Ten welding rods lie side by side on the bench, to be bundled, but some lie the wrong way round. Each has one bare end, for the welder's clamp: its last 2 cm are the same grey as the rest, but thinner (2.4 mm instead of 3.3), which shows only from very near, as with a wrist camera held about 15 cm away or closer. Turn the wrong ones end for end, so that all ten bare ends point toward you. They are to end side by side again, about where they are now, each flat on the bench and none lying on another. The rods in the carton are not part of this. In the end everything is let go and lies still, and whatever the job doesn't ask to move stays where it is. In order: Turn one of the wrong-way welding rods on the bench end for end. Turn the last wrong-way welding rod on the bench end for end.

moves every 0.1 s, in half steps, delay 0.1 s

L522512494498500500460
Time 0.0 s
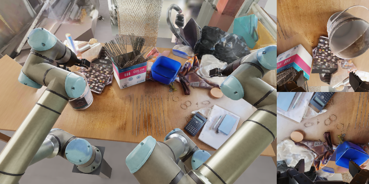C555 R607648381504587549400500509088 L425651397503588547401498510088

L543524487494498500460
L581544476490498501460
L598554469488496501460
L618570464486498499460
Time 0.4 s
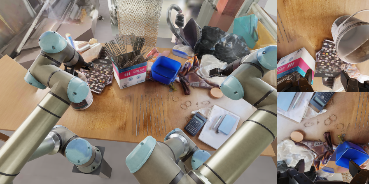C555 R607648381504587549400500509088 L432655395503590544400499509059

L622576463486496499468
L626584463486496501480
L626586463486496501494
L622590463484496501500
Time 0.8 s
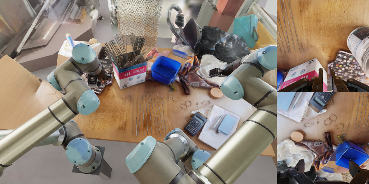C555 R607648381504587549400500509088 L457670387502594535400500507015

L620592464484496499500
L616598466484496501500
L614602466484498501500
L610606466484498501500
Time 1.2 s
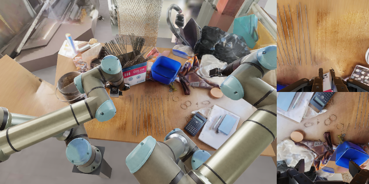C555 R607648381504587549400500509088 L477685382501596527400500505015

L608608466484496499500
L602614469484496501500
L598618469484496501500
L592624470484496501500
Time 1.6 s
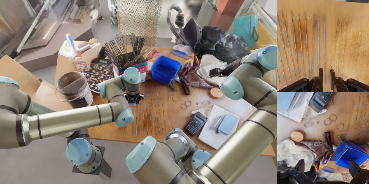C555 R607648381504587549400500509088 L499708375500599516400500502015

L588626472484496499500
L576622475486496501500
L569618477486498501500
L553600482488498501500
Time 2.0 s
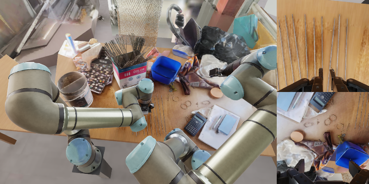C555 R607648381504587549400500509088 L515730370500600506400500500015

L543588487490498501500
L528554492494498500500
L518536493
L508512497
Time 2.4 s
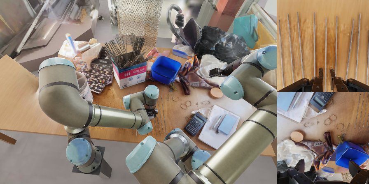C555 R607648381504587549400500509088 L522744368499600501400499499015

L504506498
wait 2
L494500504
L489498511
L475496522
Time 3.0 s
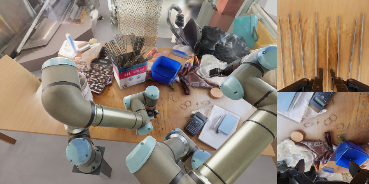C555 R607648381504587549400500509088 L522746368499600500400499499015

L468494526
L468496526
L473496520
L483498513
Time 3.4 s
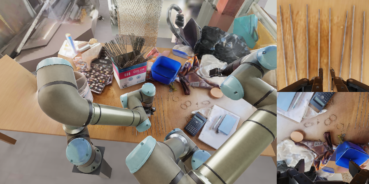C555 R607648381504587549400500509088 L517745373499600500400499499015

L489498509
L496498504
hold
hold
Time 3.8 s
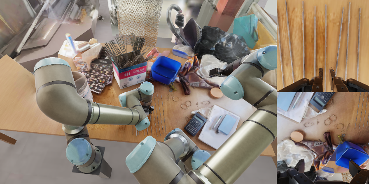C555 R607648381504587549400500509088 L515745374499600500400499499015

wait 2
L501506508
L501514514
L501520518
L501522514
L501518508
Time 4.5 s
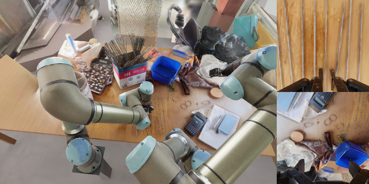C555 R607648381504587549400500509088 L515747376500600500400500499015

L500514504
L500508500
L498506500
hold
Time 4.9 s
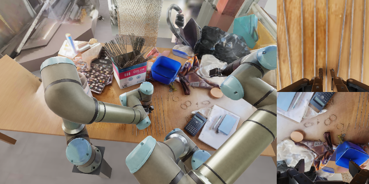C555 R607648381504587549400500509088 L515749377500600500400500499015

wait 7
L500502500
hold
hold
L500502500
hold
hold
L500502500
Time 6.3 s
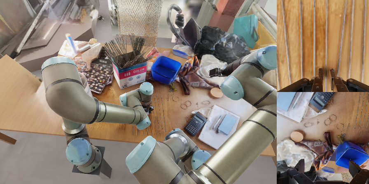C555 R607648381504587549400500509088 L515750377500600500400500499015

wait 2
L500502500
hold
L500502500
L500502500
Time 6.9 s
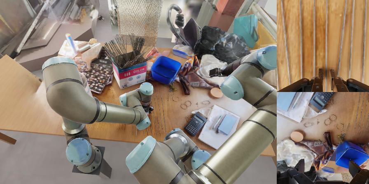C555 R607648381504587549400500509088 L515750377500600500400500499015

hold
L500502500
hold
L500502500
L500500500
hold
L500498500
L500496500
L500494500
L502492502
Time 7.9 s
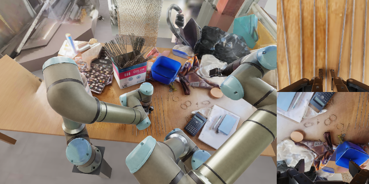C555 R607648381504587549400500509088 L515750377499600500400499499015

L502494502
L502496502
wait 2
L502496500
L502496500
hold
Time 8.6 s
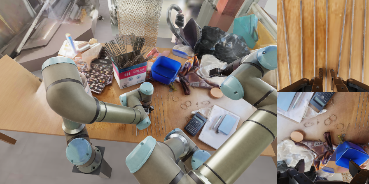C555 R607648381504587549400500509088 L515750377499600500400499499015

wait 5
L500504500
L500506500
L500506500
L498506500
L498506500500500500485
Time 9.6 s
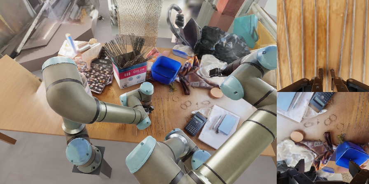C555 R607648381504587549400500509088 L516750377500600500400500499015

L496506500500502500485
L496504498500502500485
L496504498
L496504498
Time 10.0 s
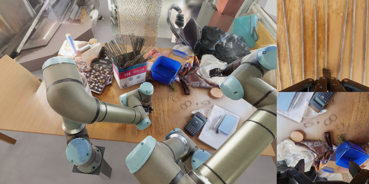C555 R607648381504587549400500509088 L516750377500600501400500499001

L496504498
L496504498
L496504498
L496504498
L496504498
L496504498500500502515
L496504498500500502515
L496504498498500502515
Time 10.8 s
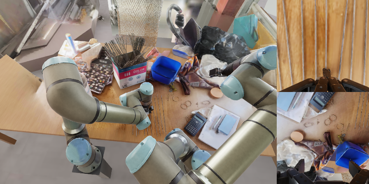C555 R607648381504587549400500509088 L516750377500600501400500499005

L494504498
L496504500
L498502500
hold
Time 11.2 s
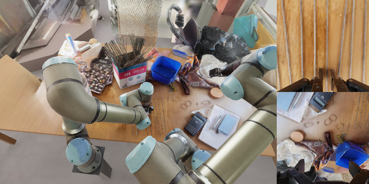C555 R607648381504587549400500509088 L515750377500600500400500499015

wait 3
L500504500
L500504500500500500485
L500502500500500500485
L500500500500500500485
hold
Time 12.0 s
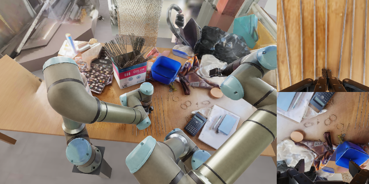C555 R607648381504587549400500509088 L516750377500600500400500499003

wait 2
L498488500
L498476500500498498497
L501462490500510498497
L501458480500524498497
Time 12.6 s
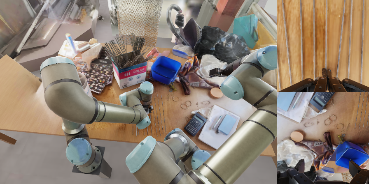C555 R607648381504587549400500509088 L515748377500600500400500500003

L502460472502556500497
L500468470502578500497
L498482476500604500497
L499490484500614500497
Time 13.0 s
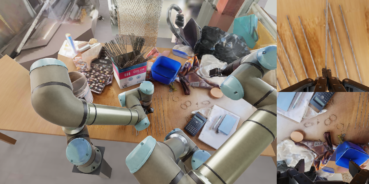C555 R607648381504587549400500509088 L515741372500600500407500536003

L499496492500620500497
L500498496502620500497
L498500500500622500497
L500500500500622500497
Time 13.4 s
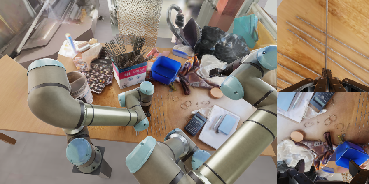C555 R607648381504587549400500509088 L515741371500600500458500591003

L500498502500620500497
L500500502502620500497
L500500502502620500497
L500500500500622500497
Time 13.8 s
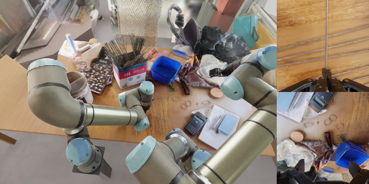C555 R607648381504587549400500509088 L515740371500600500525500597003

L500500502500622500497
L500500504500622500497
L501508516502608500497
L502516524502598500497
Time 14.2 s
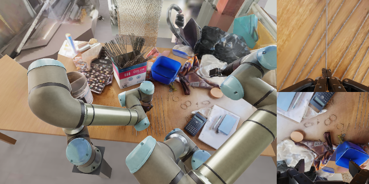C555 R607648381504587549400500509088 L515741371500600500587500550003

L500528530500570500497
L500534528500550500497
L501530520500522500497
L501522512500510500497
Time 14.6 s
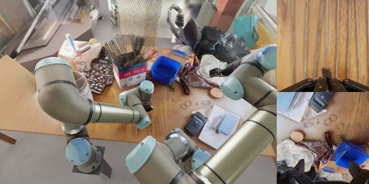C555 R607648381504587549400500509088 L515746376500600500600500500003

L498510506
L500504504
hold
hold
